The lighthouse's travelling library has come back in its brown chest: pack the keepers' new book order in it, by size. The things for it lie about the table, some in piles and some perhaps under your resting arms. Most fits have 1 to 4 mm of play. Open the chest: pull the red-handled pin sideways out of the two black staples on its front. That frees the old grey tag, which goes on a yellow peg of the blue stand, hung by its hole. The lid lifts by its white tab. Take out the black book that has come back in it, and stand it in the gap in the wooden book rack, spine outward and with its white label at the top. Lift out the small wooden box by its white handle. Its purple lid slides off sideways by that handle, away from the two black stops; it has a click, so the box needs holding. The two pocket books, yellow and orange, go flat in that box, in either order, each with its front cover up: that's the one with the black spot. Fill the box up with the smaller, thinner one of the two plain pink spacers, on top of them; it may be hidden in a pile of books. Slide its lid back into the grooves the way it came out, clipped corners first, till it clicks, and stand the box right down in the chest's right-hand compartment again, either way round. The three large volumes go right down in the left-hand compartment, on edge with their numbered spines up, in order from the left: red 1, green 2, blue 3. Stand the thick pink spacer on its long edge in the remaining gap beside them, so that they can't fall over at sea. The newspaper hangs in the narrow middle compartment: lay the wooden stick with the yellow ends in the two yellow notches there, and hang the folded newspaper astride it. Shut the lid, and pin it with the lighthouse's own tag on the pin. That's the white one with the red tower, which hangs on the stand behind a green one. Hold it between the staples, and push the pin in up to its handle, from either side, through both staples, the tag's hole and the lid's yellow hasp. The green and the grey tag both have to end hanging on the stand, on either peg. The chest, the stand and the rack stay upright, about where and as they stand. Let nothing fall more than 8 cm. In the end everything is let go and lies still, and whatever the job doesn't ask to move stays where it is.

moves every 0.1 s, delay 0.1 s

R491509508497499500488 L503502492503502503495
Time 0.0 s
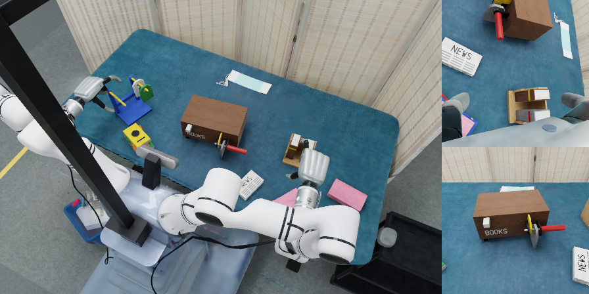C558 R564727380470572563538448577104e561661297 L402736456574564520519452586104e344671398

R481518515495499499488 L505504483506504507495
R474521520494498501500 L507506478507505507500
R483514514496499502500 L504504485505504504500
R484513514496499501489 L504504486505504504495
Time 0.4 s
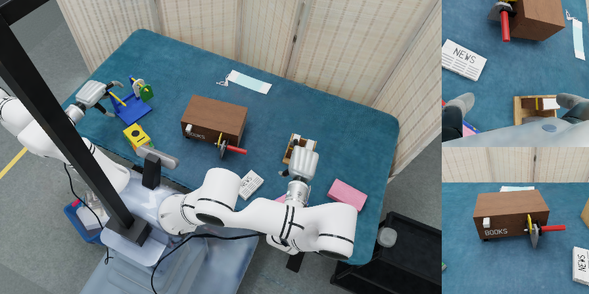C558 R557734386470577557536454581094e562665300 L405738449569569521528447580102e343675396

R481518516495499499489 L505505483507504507495
R474521520494498501500 L507506478507505507500
R482514514496499501500 L505504485504504504500
R482514514496499501488 L505504486504504505495
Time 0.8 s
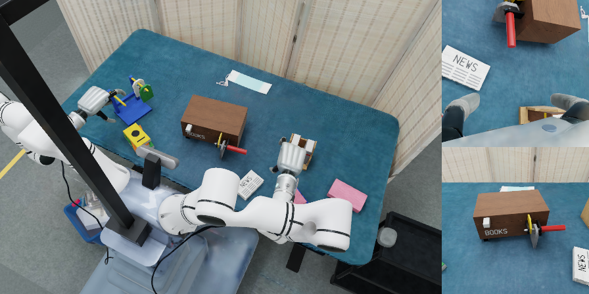C558 R550741392470581550534460585083e563670306 L407740443565572524538443573096e343678394

R480518517495499500488 L506505483507504507495
R474521520494498501500 L508506479507505507500
R482513514496499501500 L505504485504504504500
R483514514496499501489 L507504487504504504495
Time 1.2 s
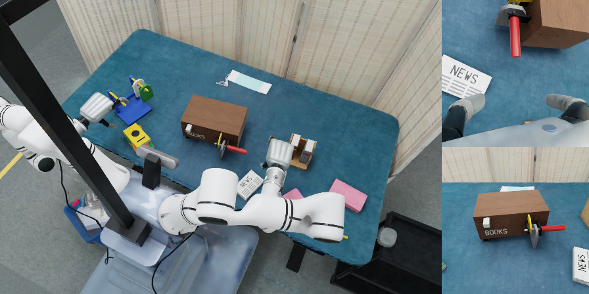C558 R543748398470585544533466588070e562677313 L410741436560576526547440565090e343681392

R480518517495499500489 L509505485507505507495
R474521520494498501500 L513506482507506507500
R483513513496499501500 L508504488504504504500
R484514513496499500488 L510505489504504504495
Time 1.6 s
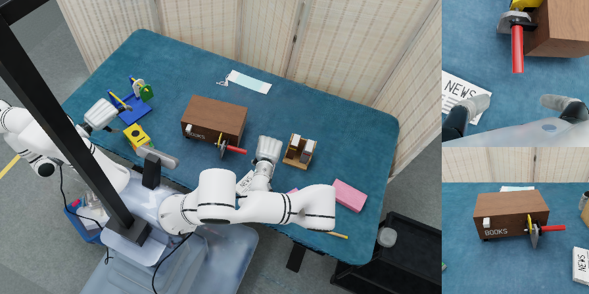C558 R535755405469588537531473591058e561683321 L413743431555578530556439556085e344684391

R481519517495499499488 L513506487506505507495
R475520520494498500500 L517507484506507507500
R483513514496499500500 L512504489504505504500
R493505506 L518506488506507506496
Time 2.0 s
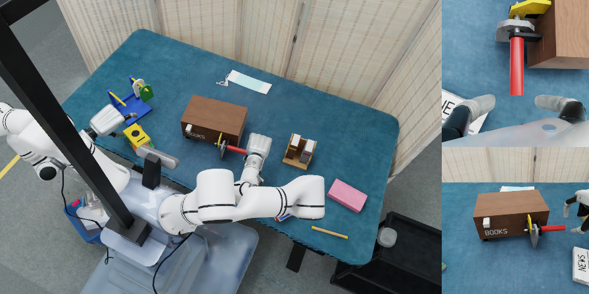C558 R528762411470591530529479593046e558688328 L418745426550580533565440546079e345687391

L526509484509509510500
L520506487505507506500
L521505489505507505496
L528508488508509509500
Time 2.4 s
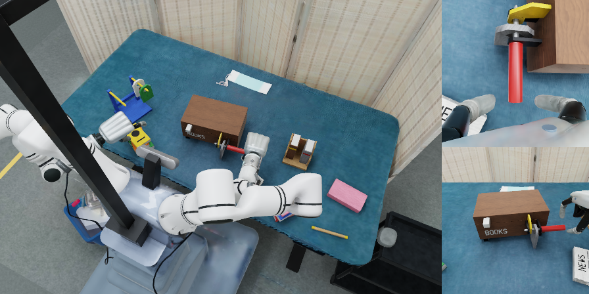C558 R528763411470591530529479593046e557689330 L425747422545581537575443534072e346689392

L525506488505508506500
L524505491505507506500
L530507491508509508500
L527506491505508506500
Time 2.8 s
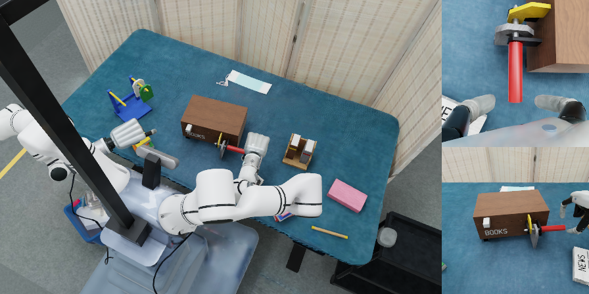C558 R528763411470591530530479593046e557689330 L437750417539582541585451517068e350692395

L526506492506507506491
L531507492508508508491
L529506492505508506500
L528506493505508506500
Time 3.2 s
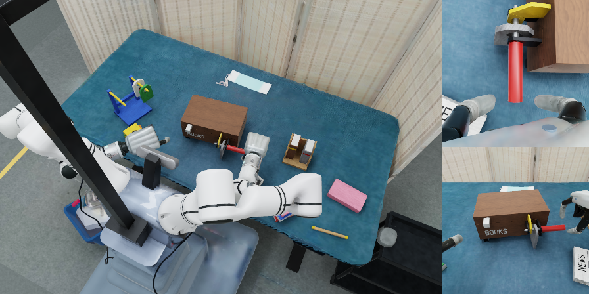C558 R528763411470591530530479593046e557689330 L448753414536582545591458503058e354696399

L531507493507509508500
L528506492505508507500
L528506493505508507493
L532508493507509508493
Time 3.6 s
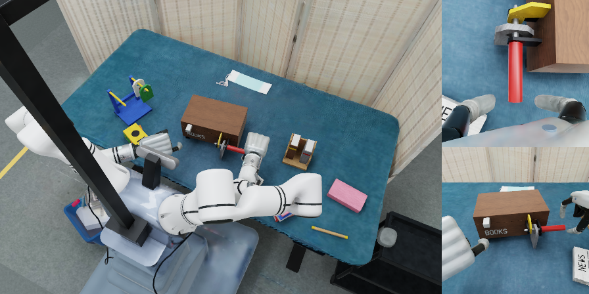C558 R528763411470591530530479593046e557689330 L459756412532581549595470489054e360698403

L529506493505508507500
L529507494505508507496
L533508495506509509495
L529507495504507507500
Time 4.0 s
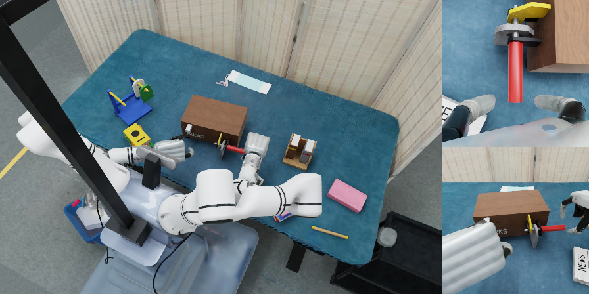C558 R528763411470591530530479593046e557689330 L471760410528579554595484475044e367700407

L529507496504507507495
L533510498505509509495
L530509497503508508500
L530510500504507509495
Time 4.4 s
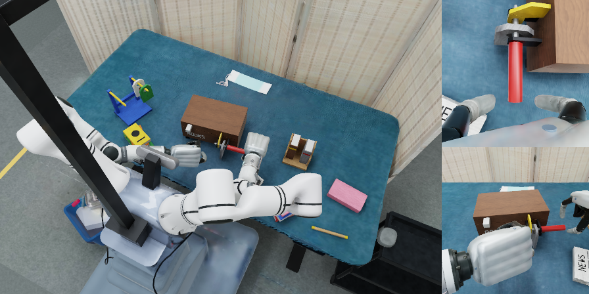C558 R528763411470591530530479593046e557689330 L483763409525578557593496464037e377702411

L531512502504507510494
L530510502502506508500
L518506501501504505500
L515505502501503505496
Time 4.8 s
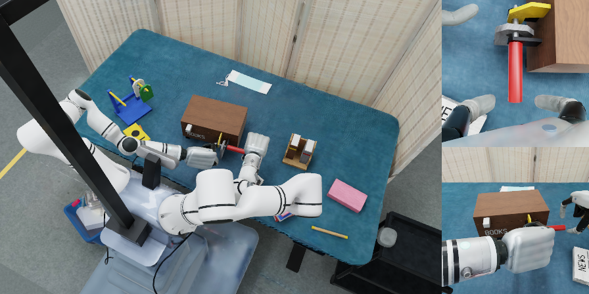C558 R528763411470591530530479593046e557689330 L493767410521578559590508457031e390700417

L515507503502503505500
L516505503502503504500
L512505501501503504500
L510503501501503503500
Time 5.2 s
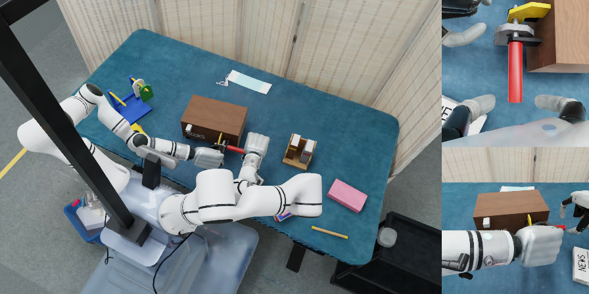C558 R528763411470591530530479593046e557689330 L499769411518578560587515454025e399697420

L508502501501502502500
L507502502501502502500
L508503501501502503500
L508503501501502503500
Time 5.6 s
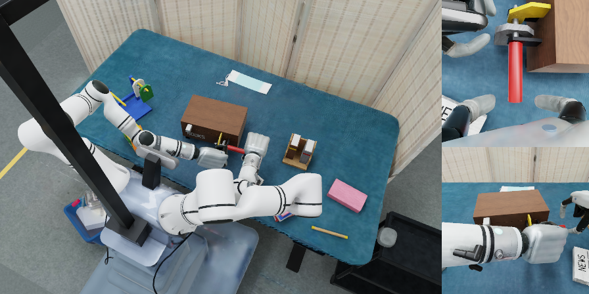C558 R528763411470591530530479593046e557689330 L502770411517578560585519451025e404695421

L506502501
L502501500
hold
hold
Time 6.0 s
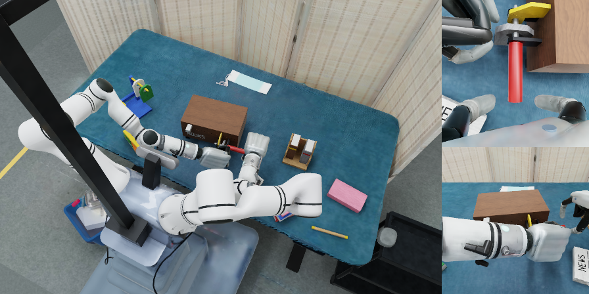C558 R528763411470591530530479593045e557690330 L503771412517578561584521451025e406694421

hold
R498505502 L502505503
R496509503 L503508505
R496510503500500501500 L502509507
R497506502 L501505504
R498505502 L500505503
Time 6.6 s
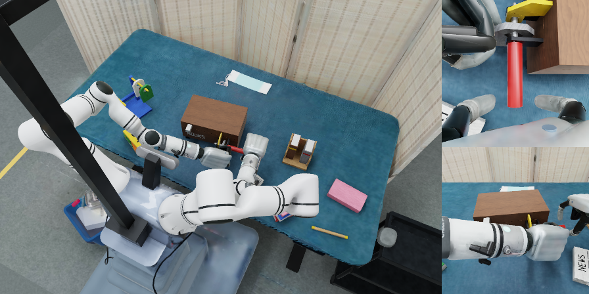C558 R527766412470590530531479593045e556691331 L504773413517578561584521450025e406696420

R497505502 L501505504
R497506502 L501506505
R497505502 L501505504
R497505501 L500505503
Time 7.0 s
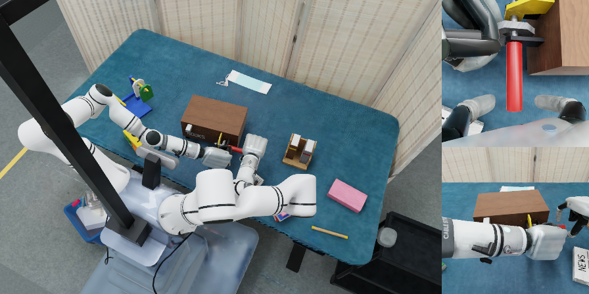C558 R526768413470590530531480593045e555693331 L505775415517578561584521450025e405698419

R497505501500499501500 L500505503
R497503501500499501460 L500503503500499500479e502500499
R499501500500499500460 L500501501500499500479e504498501
R499500500500499500487
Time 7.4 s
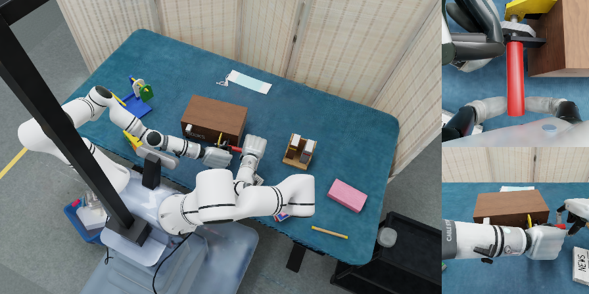C558 R526769413469590530530480593016e554694331 L505776415516578560585520451008e405699418

R499500500500499500490
R499500500500499500490
R499500500500499500490
hold
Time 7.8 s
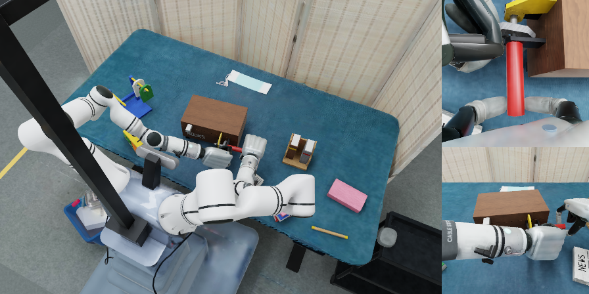C558 R526769413468590530530480593016e555694331 L505777415516578561585520451008e406698418

hold
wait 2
L500497500
L500495500
R511500496 L500496500
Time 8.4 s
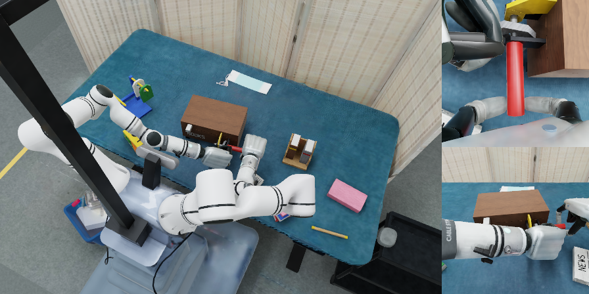C558 R526769414468590530530479593016e555693331 L505776415516578561585520451008e406698419

R523500492
R533501490
R534501490
R533500491
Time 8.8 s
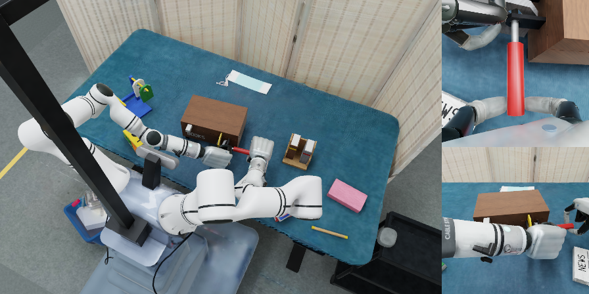C558 R535769410467590530529480594016e558688327 L505775415516578561585520451008e406697419

R533499491
R529504489496507498490 L497500488
R525508486492512499490 L493500476
R524509485490515502490 L491501468
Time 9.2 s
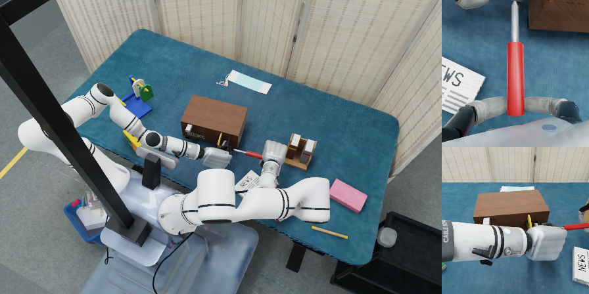C558 R546772405470592526536486592016e560684325 L504775412516577561585521451008e407696419

R530508484490515502490 L491501468e512500498
R527515489493511502490 L484490479502502502499e508487507
R522524493494508502490 L477479491505505503499
R516525496495506501490 L478478500505504503499
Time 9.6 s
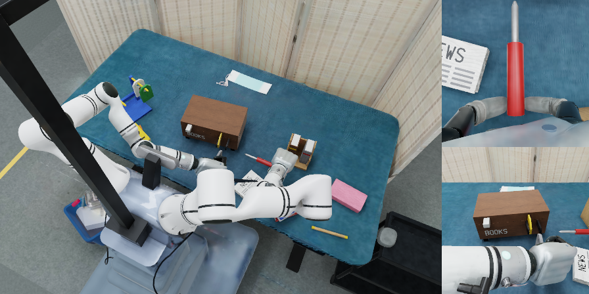C558 R556779400471594519550498586016e560683326 L497771403517576563582524449008e408693421

R509515499497503500490 L475487508503502501499
R503508501 L471493513500500499499
R502505501 L470496518
R502503500 L482497510
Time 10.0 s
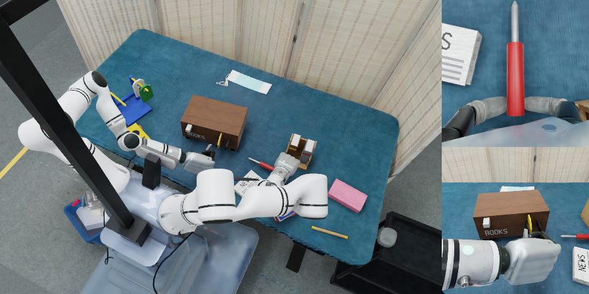C558 R557783399471594517552501585016e559685327 L487766408518574565582525448008e399688424

R502502500 L486500509498498498499
R502502500 L486501509496496496499
R502502500 L486501512497495497499e477502496
R503501500 L489500510497497497499e485499498
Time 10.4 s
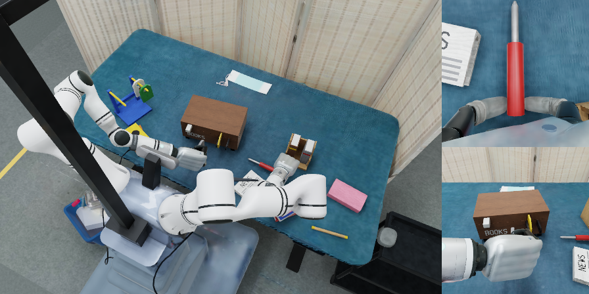C558 R557784399471594517552501585016e559686328 L481766411518576562585520451008e390688424

R502501500 L491501508498498498499
R502501500 L492502508499498499499
R502500500 L498500503497496498499
R503500500 L503497501495495497499
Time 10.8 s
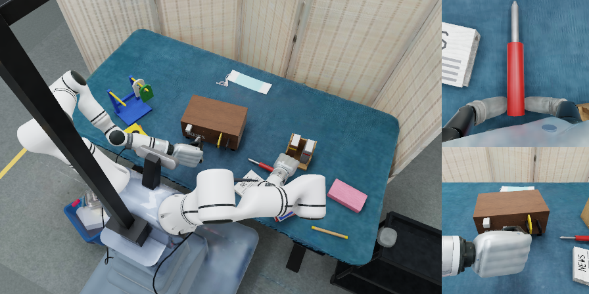C558 R557785399471594517552501585016e559687328 L479766413518578560587516453008e386688423

R503500500 L506496498494495496499
R502501500 L507496497494495495499
L505498498496496497499
L502499500
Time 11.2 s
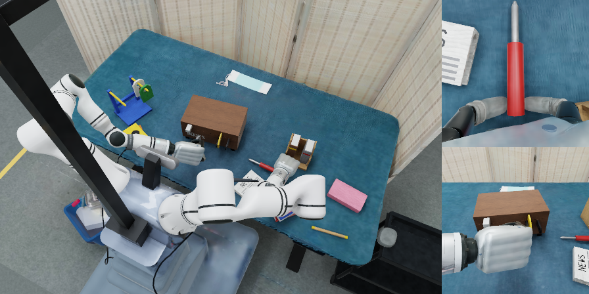C558 R558785399471594517552501585016e559687328 L481765413518581555590509458008e384690422

hold
hold
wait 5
R500500500500501500525 L505486504497497500499
R500500500500500500525 L510473508495494501499
